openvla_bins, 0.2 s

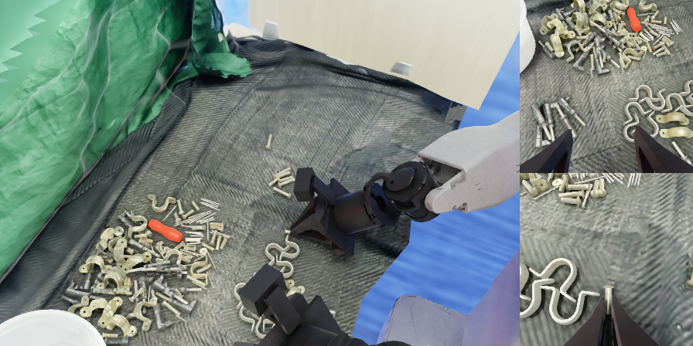R 61 93 785, -72 32 62, 19 -77 61, 5. L -4 190 581, -58 2 82, 65 -59 48, 49. Camera 684, 0 -63 -78

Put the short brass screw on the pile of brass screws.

128 128 127 128 127 128 0 128 128 128 128 128 128 141
